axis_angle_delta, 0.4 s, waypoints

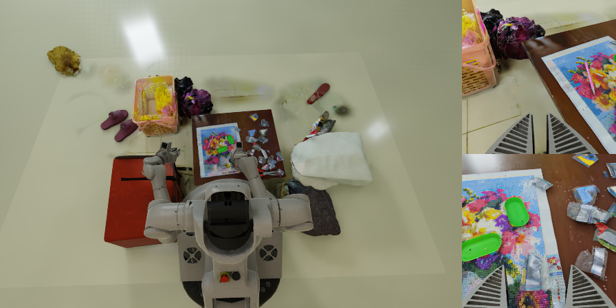R 553 -70 52, 56 0 -83, 0 -100 0, 80. L 553 312 133, 66 -22 -72, -32 -95 1, 17. Camera -189 -2 1484, 46 -1 -89, -4 -100 0

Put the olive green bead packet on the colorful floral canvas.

right position: 5.3 -12.9 -0.5; rotation: -0.06 -0.05 -1.00 21.9; gripper: 8.2
left position: 0.0 0.0 0.0; rotation: 0.39 -0.62 -0.68 0.1; gripper: 1.8
